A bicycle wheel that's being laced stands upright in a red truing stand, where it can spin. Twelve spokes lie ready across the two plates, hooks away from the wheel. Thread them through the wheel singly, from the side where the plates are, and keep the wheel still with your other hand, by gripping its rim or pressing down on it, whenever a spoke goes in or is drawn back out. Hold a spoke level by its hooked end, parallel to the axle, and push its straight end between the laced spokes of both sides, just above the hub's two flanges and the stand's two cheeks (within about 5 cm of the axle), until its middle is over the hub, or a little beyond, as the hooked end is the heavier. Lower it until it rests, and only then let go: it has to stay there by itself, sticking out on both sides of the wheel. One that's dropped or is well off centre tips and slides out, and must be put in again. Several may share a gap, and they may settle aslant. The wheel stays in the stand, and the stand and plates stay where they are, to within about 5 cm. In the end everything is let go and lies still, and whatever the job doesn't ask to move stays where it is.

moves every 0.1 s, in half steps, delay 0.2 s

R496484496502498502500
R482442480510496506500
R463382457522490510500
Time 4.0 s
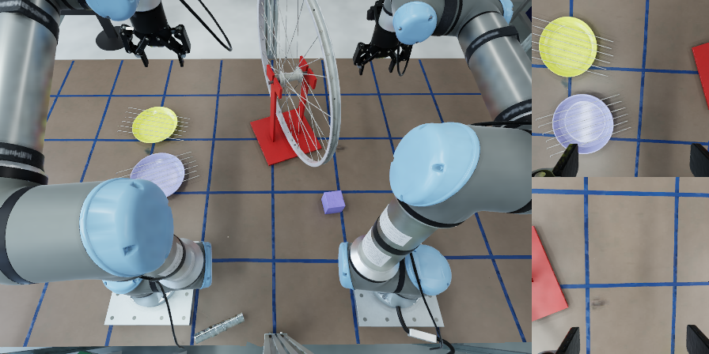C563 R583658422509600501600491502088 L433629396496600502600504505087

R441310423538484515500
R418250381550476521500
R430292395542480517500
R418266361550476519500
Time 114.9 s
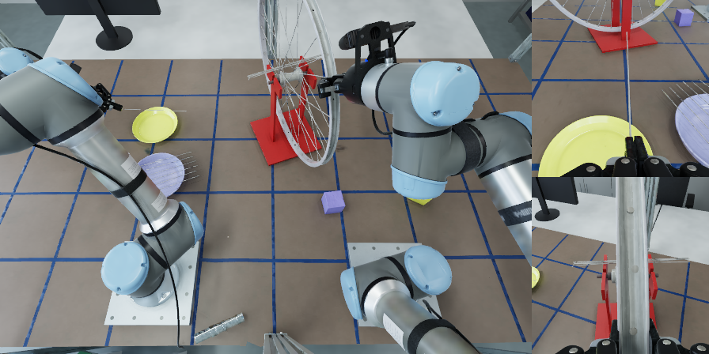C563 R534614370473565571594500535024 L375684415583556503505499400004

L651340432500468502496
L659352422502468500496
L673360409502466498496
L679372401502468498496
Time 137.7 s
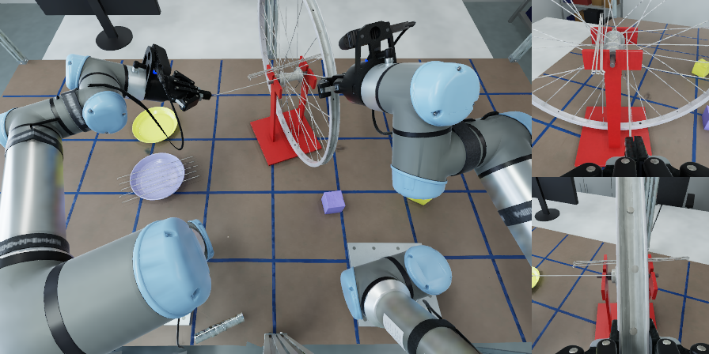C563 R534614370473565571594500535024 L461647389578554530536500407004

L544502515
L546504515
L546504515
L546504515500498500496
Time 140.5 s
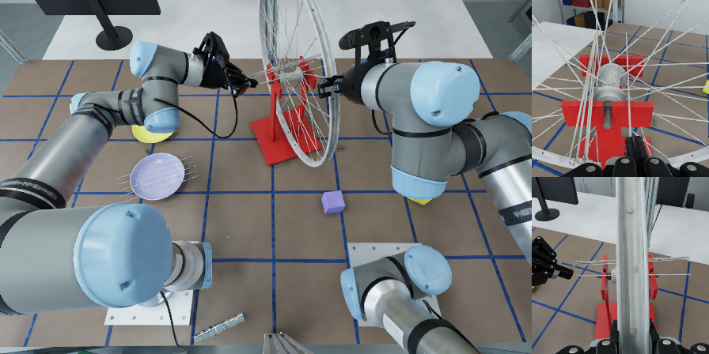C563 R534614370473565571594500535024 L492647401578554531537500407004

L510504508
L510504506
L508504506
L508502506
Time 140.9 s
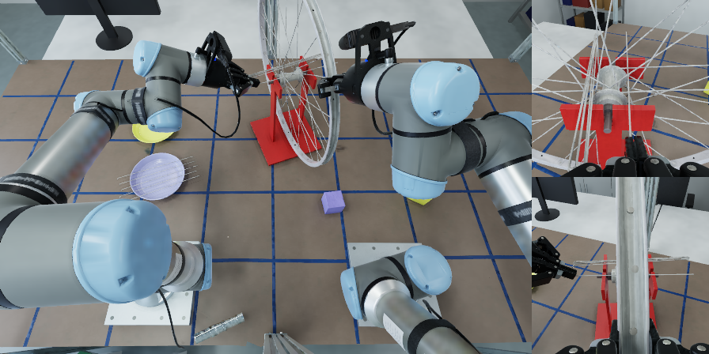C563 R534614370473565571594500535024 L493647402578554531537500407004

L508502506
L508502506
L506502506
L506504504
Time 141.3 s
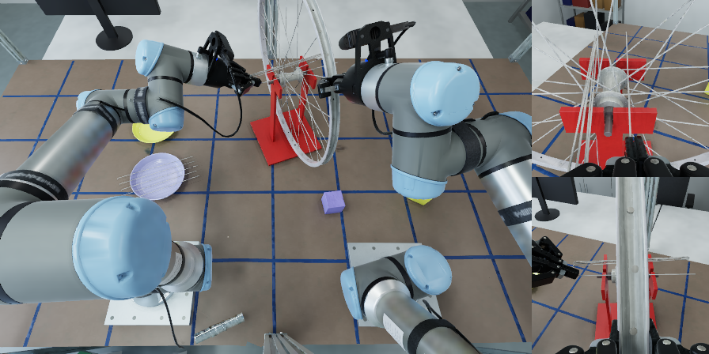C563 R534614370473565571594500535024 L494647402578554531537500407004

L504504502
L502506502498500502496
L502508502
L502510502
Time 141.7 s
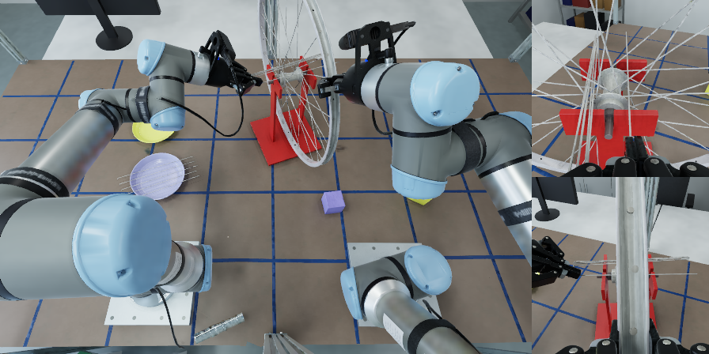C563 R534614370473565571594500535024 L495647403578554531537500407004

L502510500
L500510500
L500508500
L500506500
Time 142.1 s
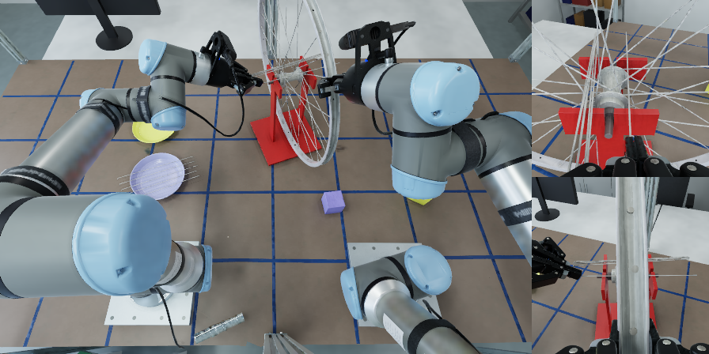C563 R534614370473565571594500535024 L495648403578555531537500407004

L500506500
L500506500
L500504500
hold
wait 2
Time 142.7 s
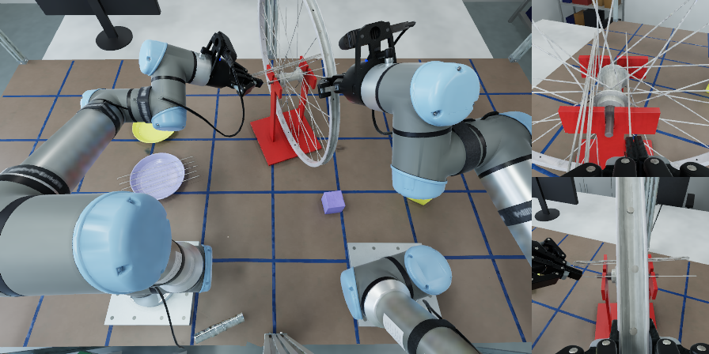C563 R534614370473565571594500535024 L495649403578555531537500407004

L500500498500500502514
L500500498500500502509
L500488500500500502509
L500474500500500500509
L500460500
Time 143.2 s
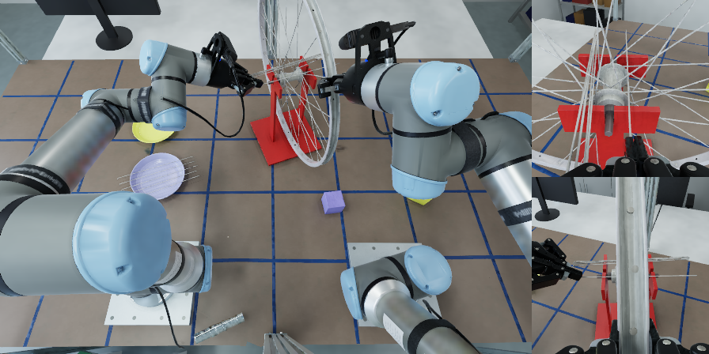C563 R534614370473565571594500535024 L495649403577556530537499407010

L500452500
L500448500
L500450502
L500460502
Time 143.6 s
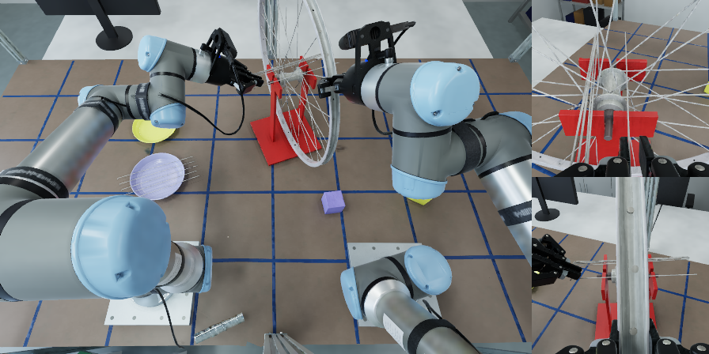C563 R534614370473565571594500535024 L495645403577556530537499407013

L500472502
L500482502
L500488502
L500490500
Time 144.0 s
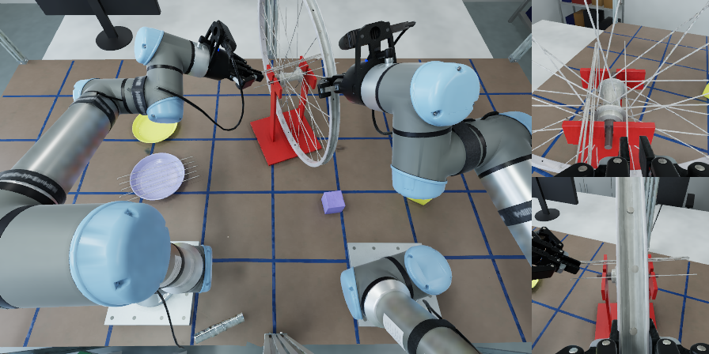C563 R534614370473565571594500535024 L495641403577556530537499407013

L498492500
L498494500
L498496500
L498498502
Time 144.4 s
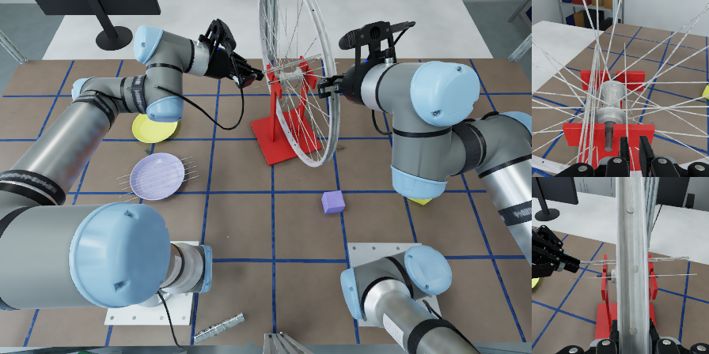C563 R534614370473565571594500535024 L495641403577556530537499407013

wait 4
L496506504
L480516512500498504500
L456534525500496508500
L425556539498494512500
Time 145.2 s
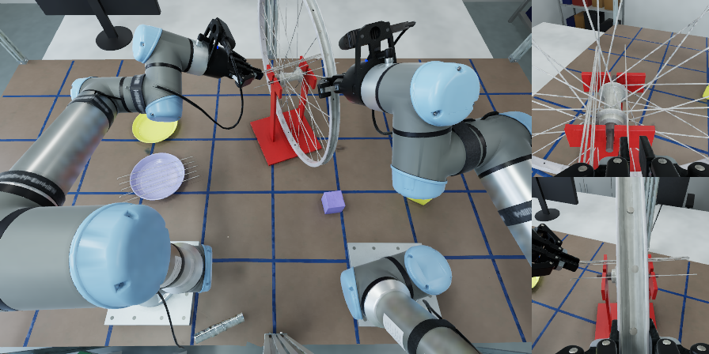C563 R534614370473565571594500535024 L494640403577555531537500407013

L391580554498494514500
L355604560496492518500
L323626563494492520500
L293642559492494522500
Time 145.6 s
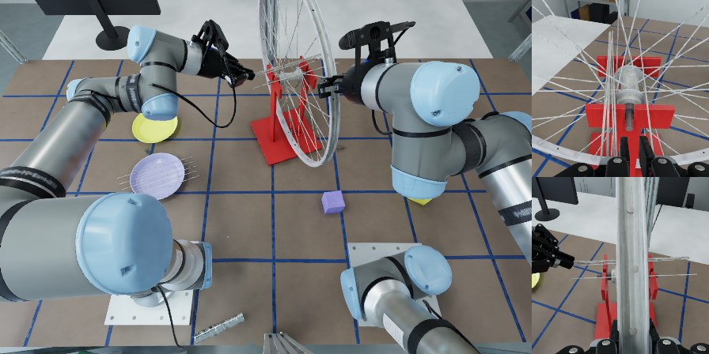C563 R534614370473565571594500535024 L485647408574559533539502408013

L333614542494496516500
L314624531492496516500
L298632517490496514500
L268650501488498514500
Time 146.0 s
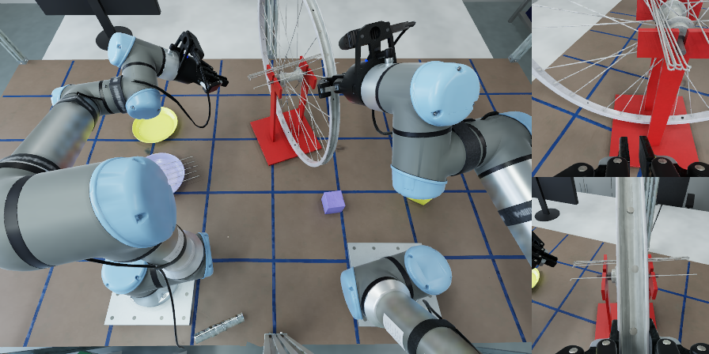C563 R534614370473565571594500535024 L462662415568566533541503409013

L312622495490498512500
L300628477490500510500
L291632457490502506500
L333606460492502504500
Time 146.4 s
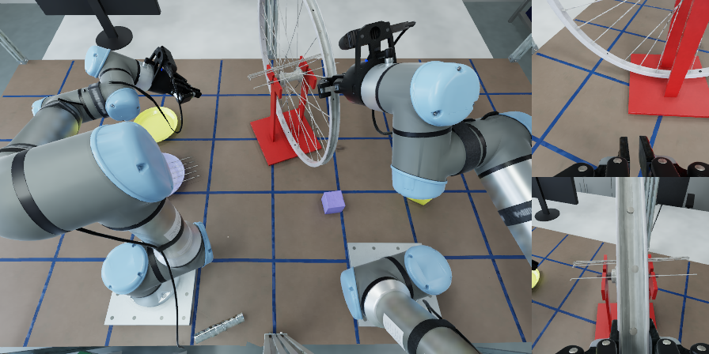C563 R534614370473565571594500535024 L434679416563571531542502409013

L319614441490504500500
L315618419490504498500
L302624397492506494500
L347598410494504494500
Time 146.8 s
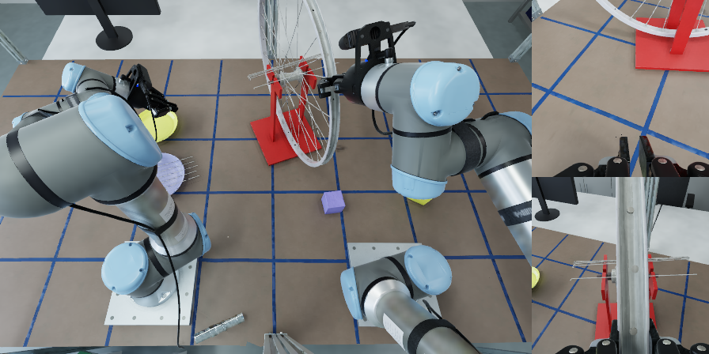C563 R534614370473565571594500535024 L411693410562573528541499409013

L352596396496504490500
L362590384500504486500
L364590370502506484500
L370584358506506480500
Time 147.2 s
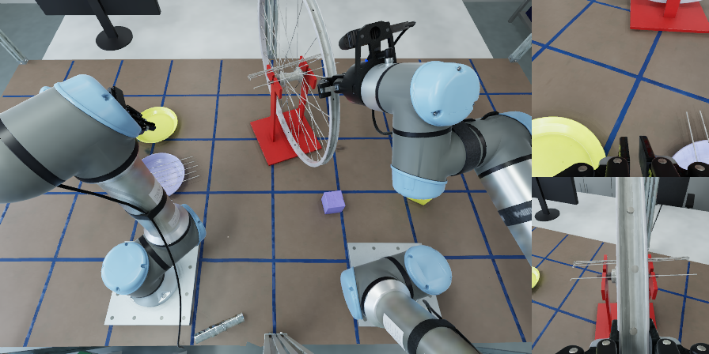C563 R534614370473565571594500535024 L394704400565572525539497408013

L384576356508506478500
L402564361512504478500
L422552371514502478500
L440542385514502480500
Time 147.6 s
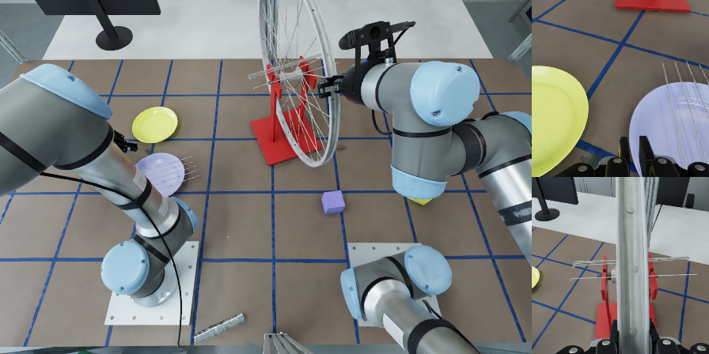C563 R534614370473565571594500535024 L377715381571565526537496407013

L455532403514500482500
L469524422512500486500
L479516444510500488500
L489510464506500492500
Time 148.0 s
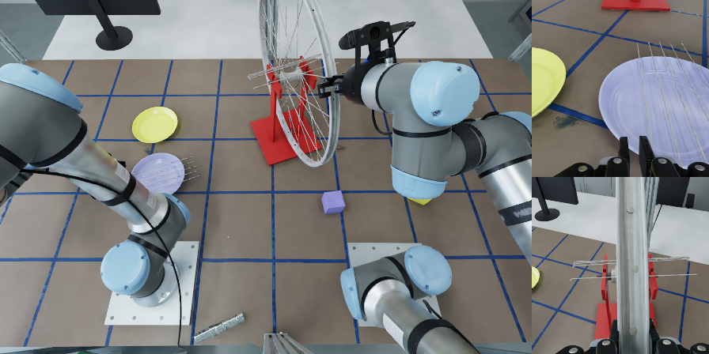C563 R534614370473565571594500535024 L370719369576558529536499407013

L496506478504500494500
L500504488
L502502494
L502502496
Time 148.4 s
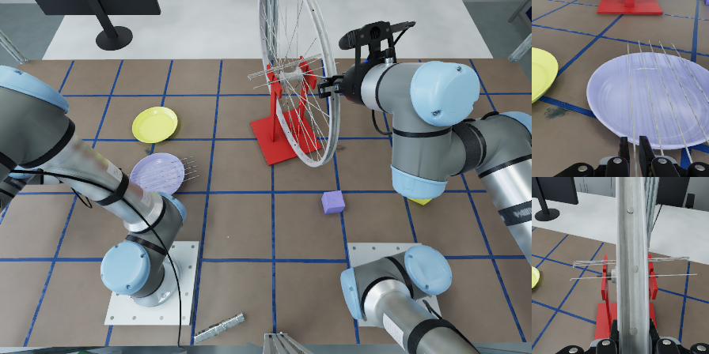C563 R534614370473565571594500535024 L369720366577556530536500407013

L504502498
hold
hold
hold
hold
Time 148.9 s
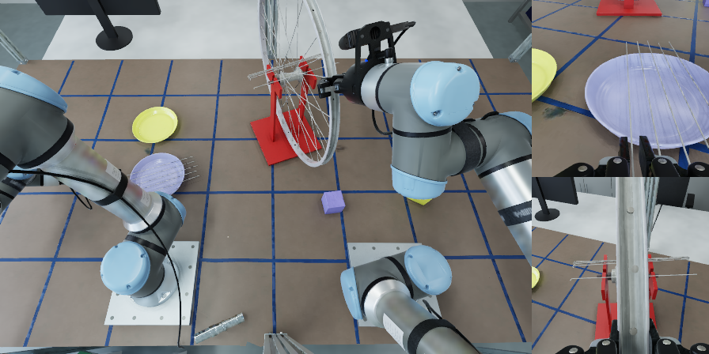C563 R534614370473565571594500535024 L369720365578555530536500407013

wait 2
L498510500
L498528500
L498538500
L500534500
L500524500
L500514500
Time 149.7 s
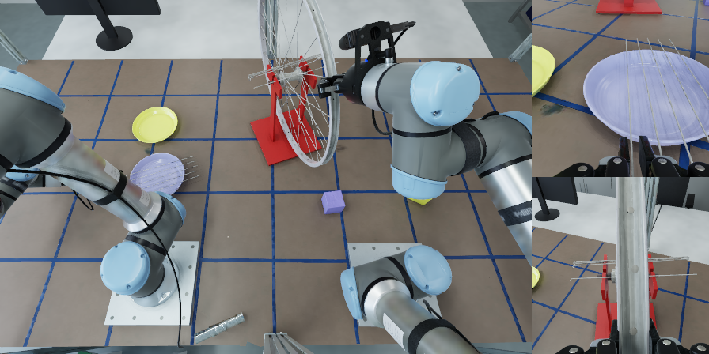C563 R534614370473565571594500535024 L369723365578555530536500407013

L500508500
L500504500
hold
hold
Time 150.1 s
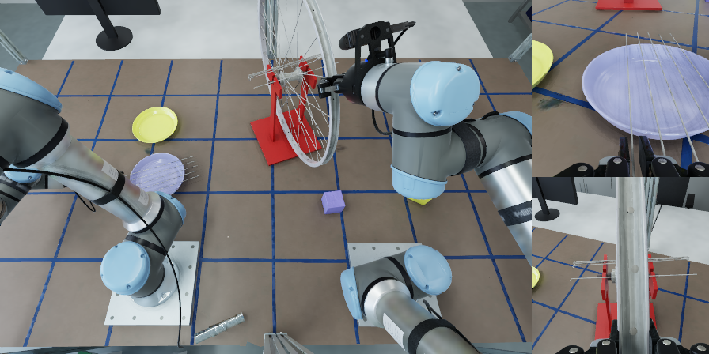C563 R534614370473565571594500535024 L369725365578555530536500407013

hold
hold
L500500502500500502486
L500500502500500500486
L500500502500500500486
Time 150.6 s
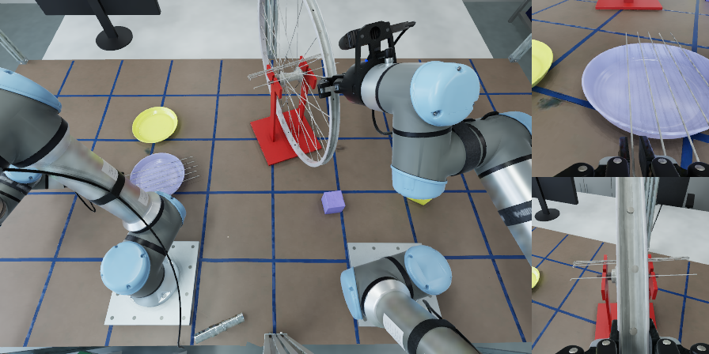C563 R534614370473565571594500535024 L369725365578555530536500407013

L498498502
L498498502500500500495
L498498502500500500495
L498498502500500500495
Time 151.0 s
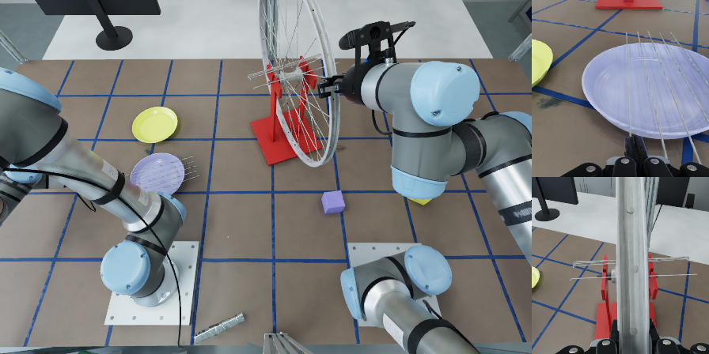C563 R534614370473565571594500535024 L369725366578555530536500407004

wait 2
L504488506
L516452520
L537400541498500502495
L567336563
L607276578
L595310565
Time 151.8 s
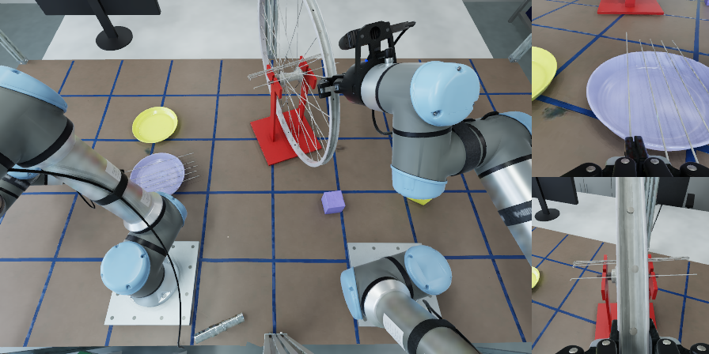C563 R534614370473565571594500535024 L371717369578555530536500407004

L631278562
L667256550
L643302534
L676284519502500500495
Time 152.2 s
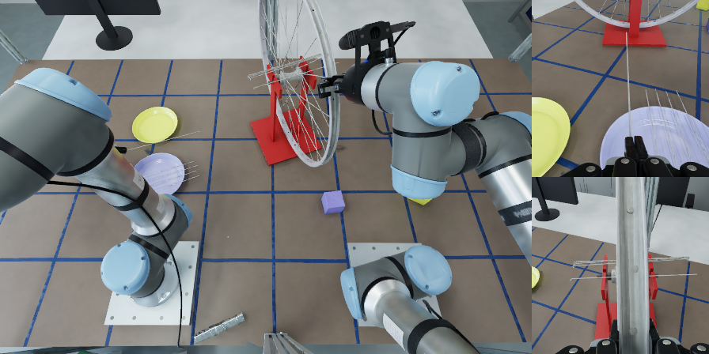C563 R534614370473565571594500535024 L387688378577556530536499407004

L634344508
L660330496502500498495
L674328481
L678334469502500496495
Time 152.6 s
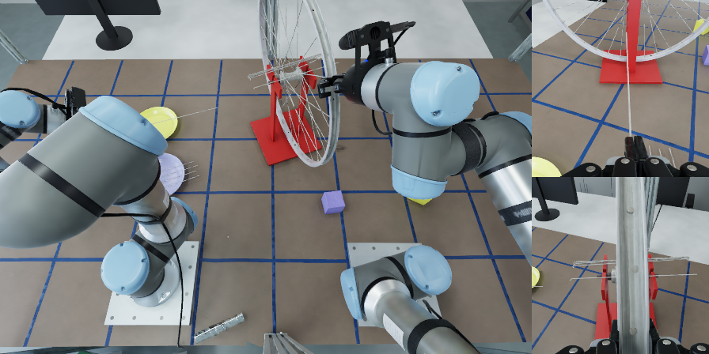C563 R534614370473565571594500535024 L404668380577556530536500407004

L652362468
L608406472
L566444481
L534472489
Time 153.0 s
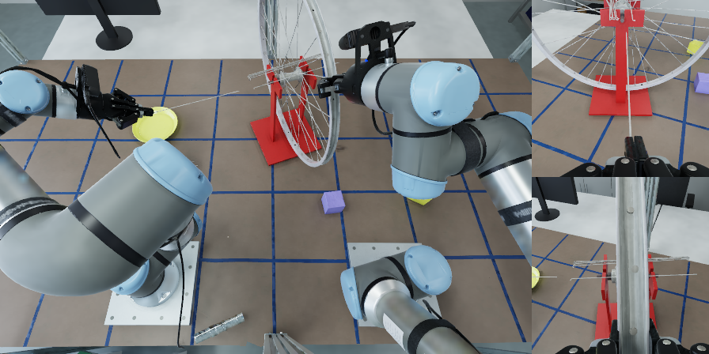C563 R534614370473565571594500535024 L424648377578554530536500407004

L516488494
L508494498
hold
hold
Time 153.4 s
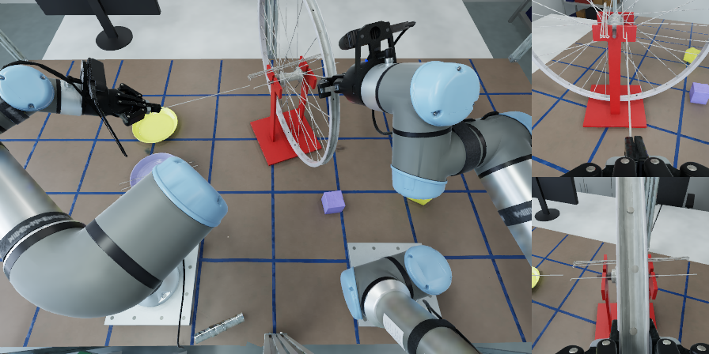C563 R534614370473565571594500535024 L427645376578554530536500407004

hold
L496502500
L496502500
L496502500
L496502500
L498502500
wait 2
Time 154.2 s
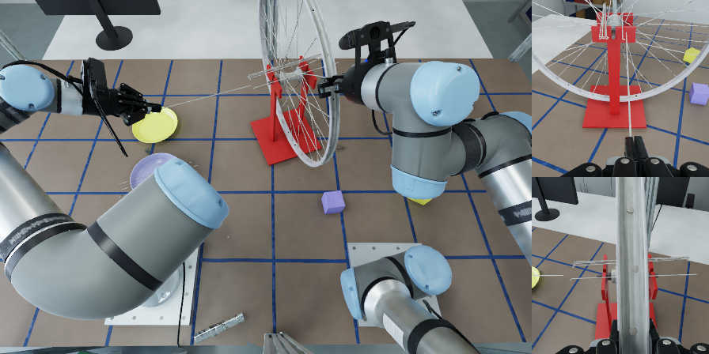C563 R534614370473565571594500535024 L427645376578554530536500407004

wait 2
L512500504
L524500508
L534500511
L542500513
L546500515
L548500515
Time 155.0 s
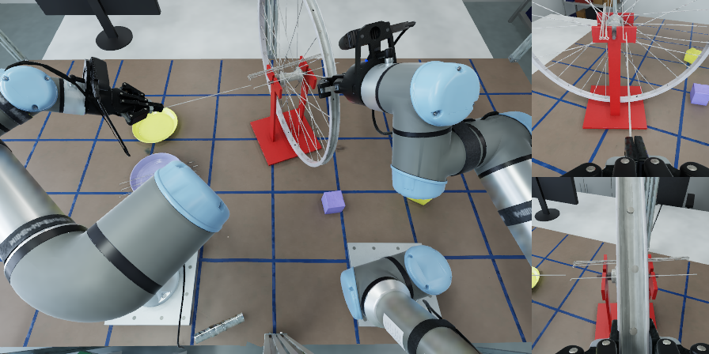C563 R534614370473565571594500535024 L430646377578554531536500407004

L550500515500498500495
L546500513
L546500515
L546502515
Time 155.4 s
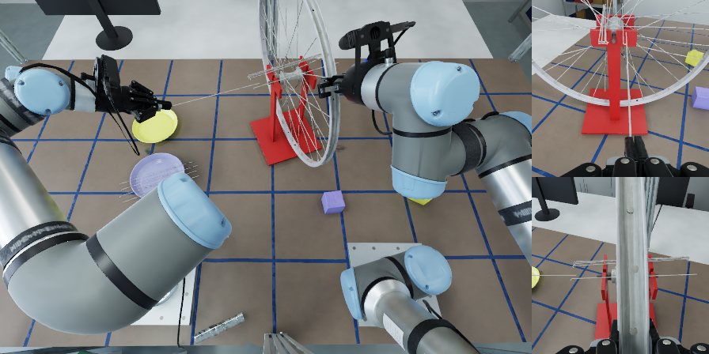C563 R534614370473565571594500535024 L435646379578554531537500407004

L548502515
L548502517
L548502517
L548500517
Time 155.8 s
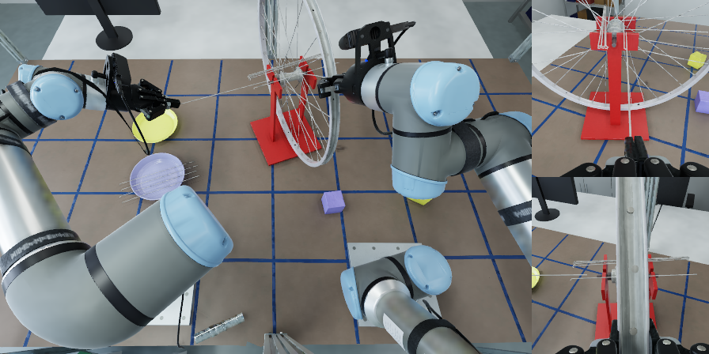C563 R534614370473565571594500535024 L441646381578554531537500407004

L548500517
L546500515
L546500515
L546500515
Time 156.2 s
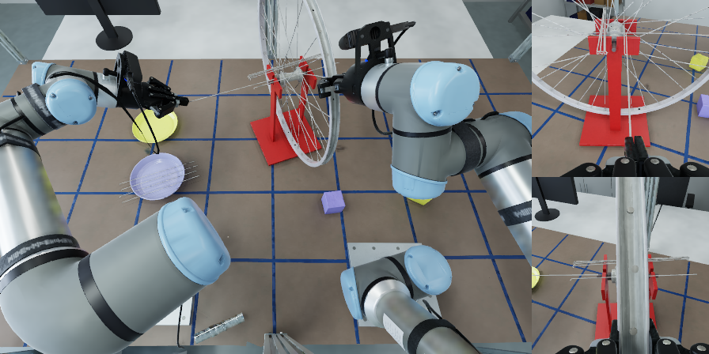C563 R534614370473565571594500535024 L447646383578554531537500407004

L548500515
L548500517
L548500517
L548500517
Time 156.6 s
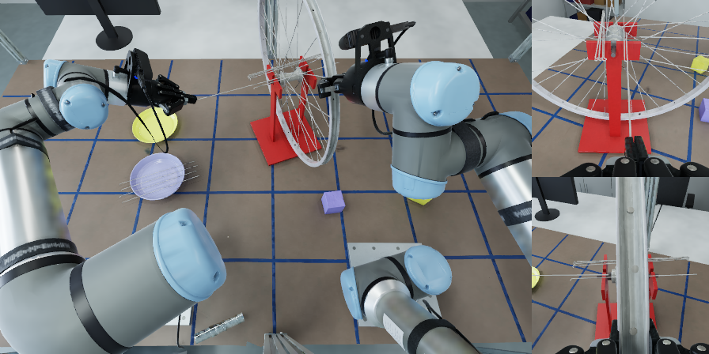C563 R534614370473565571594500535024 L451646385578554531537500407004

L550500517
L546500515
L546500515
L546500515
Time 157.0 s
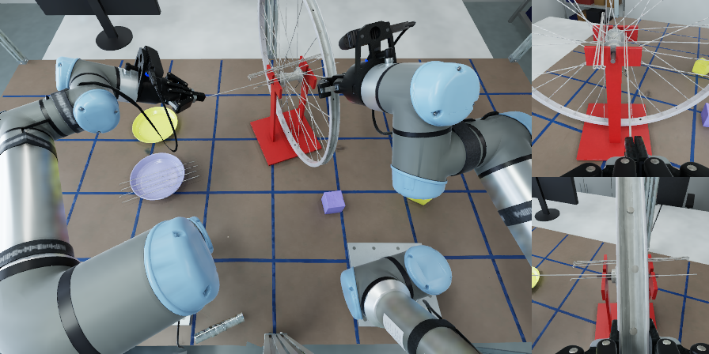C563 R534614370473565571594500535024 L457646387578554531537500407004

L548500515
L548500515
L548500517
L548500517
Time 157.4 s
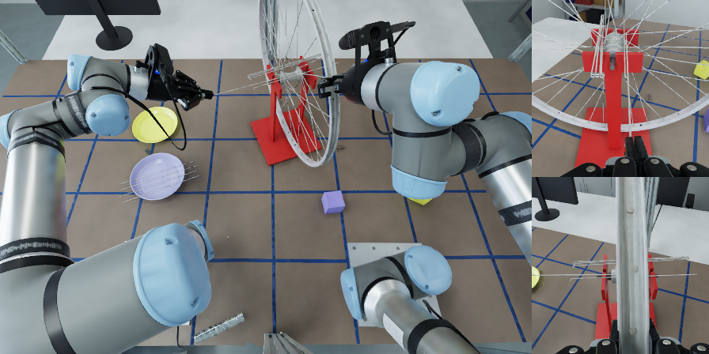C563 R534614370473565571594500535024 L462646389578554531537500407004

L548500517
L546500515
L546500515
L546502515
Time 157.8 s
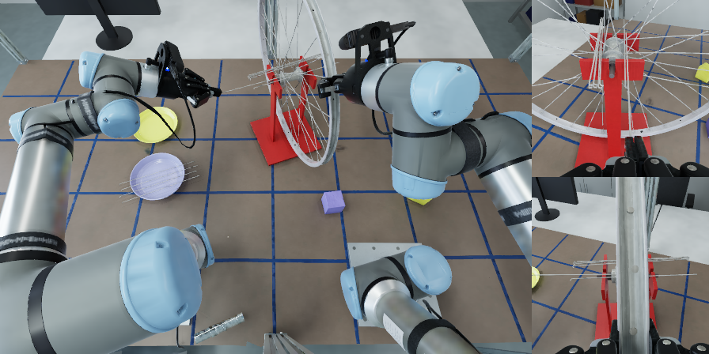C563 R534614370473565571594500535024 L468646392578554531537500407004

L548502515
L548502515
L548500515
L548500515
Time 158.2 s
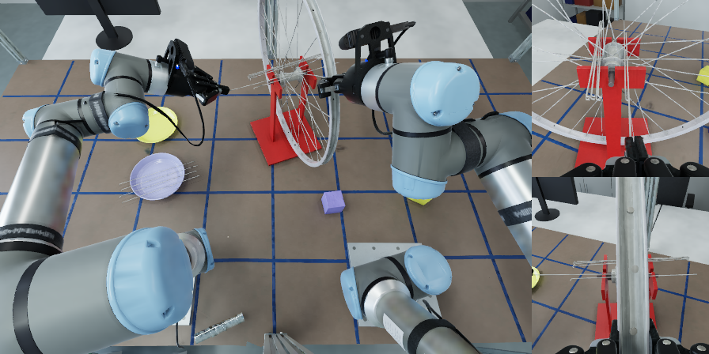C563 R534614370473565571594500535024 L474646394578554531537500407004

L548500515
L546500515
L546498517
L544498517
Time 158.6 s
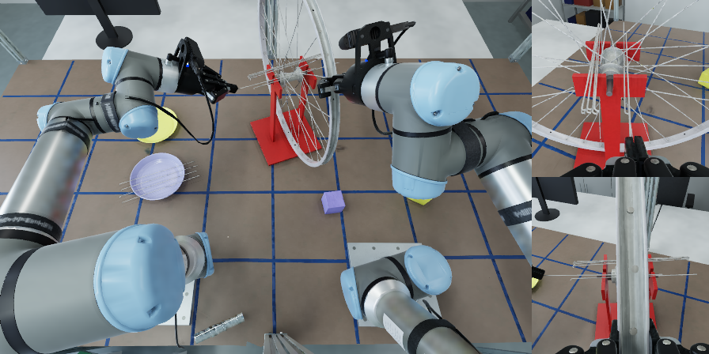C563 R534614370473565571594500535024 L479646395578554531537500407004

L544498515
L542498515
L540498513
L536498513
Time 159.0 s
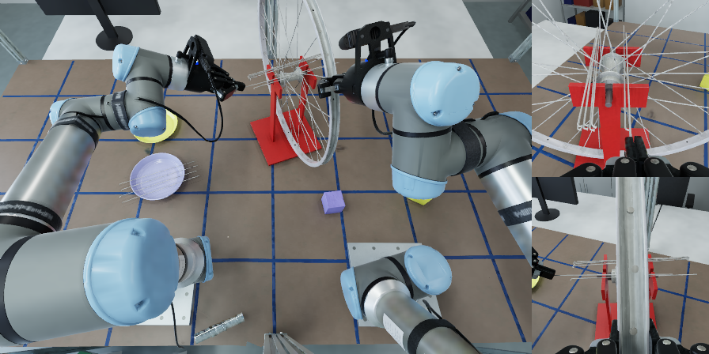C563 R534614370473565571594500535024 L484646398578554531537500407004

L534498511
L530498512
L528498510
L524498510
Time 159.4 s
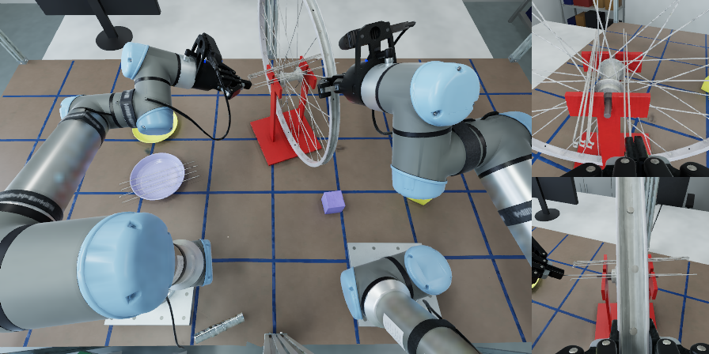C563 R534614370473565571594500535024 L488646399578554531537500407004

L522498508
L520498508
L518500506
L518500506
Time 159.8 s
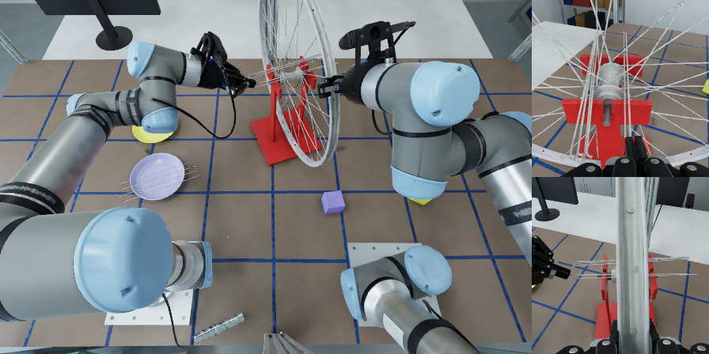C563 R534614370473565571594500535024 L491646400578554531537500407004

L516500504
L514502504
L512502504
L512502504
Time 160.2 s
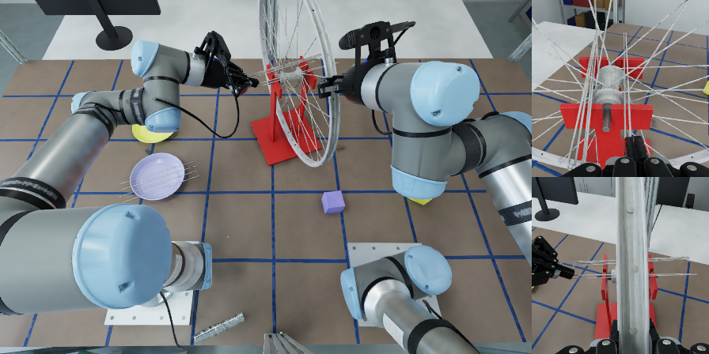C563 R534614370473565571594500535024 L492646401578554531537500407004

L510500504
L510500504
L510500504
L510500504
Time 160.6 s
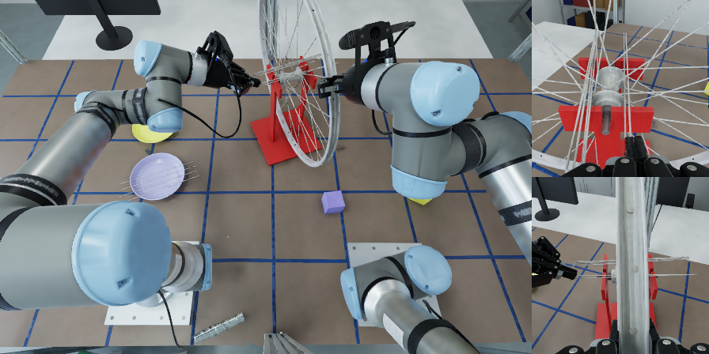C563 R534614370473565571594500535024 L494647401578554531537500407004

L510502502
L510502502
L508502502500502502495
L506504502498502504495
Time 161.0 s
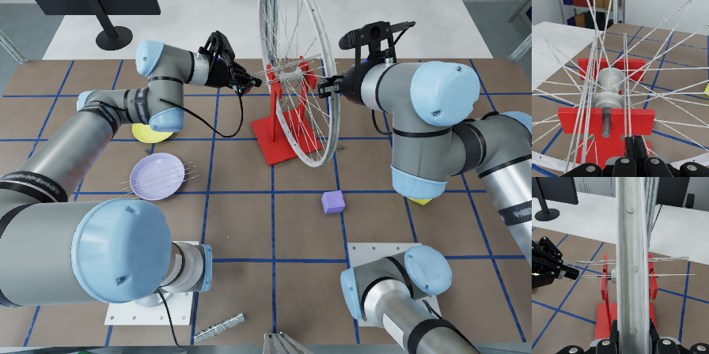C563 R534614370473565571594500535024 L494647402578554531537500407004

L506504502
L504506500
L504504500
L504502500
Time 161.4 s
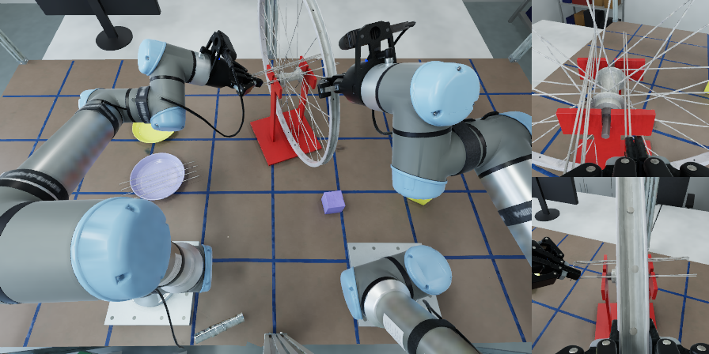C563 R534614370473565571594500535024 L495648402577556531537500407004

hold
hold
hold
L502500500500500502514
L500500500500500502509
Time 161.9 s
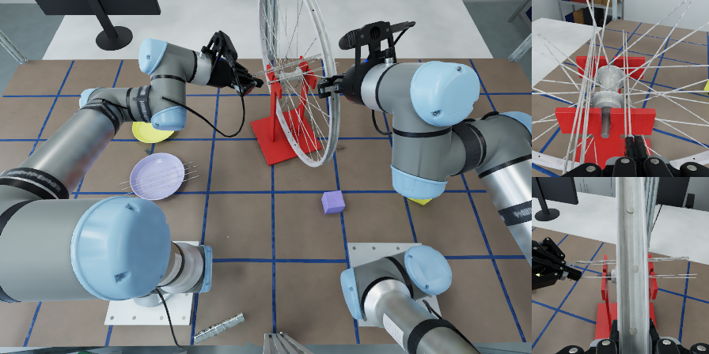C563 R534614370473565571594500535024 L495648402577556530537500407004

L500488500500500502509
L500476500500500500509
L500464500
L500454498
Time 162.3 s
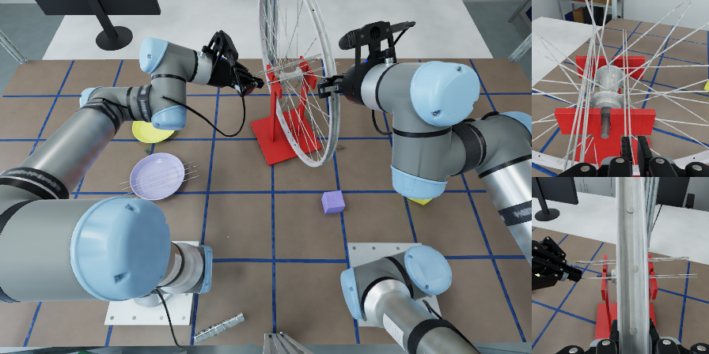C563 R534614370473565571594500535024 L495647402577557530537500407014

L500450498
L500460498
L500470498
L498482500
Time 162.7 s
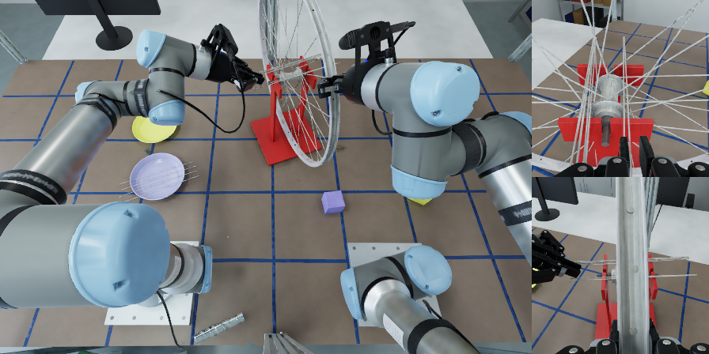C563 R534614370473565571594500535024 L495642402577556530537500407013

L498490500
L498494500
L498496500
hold
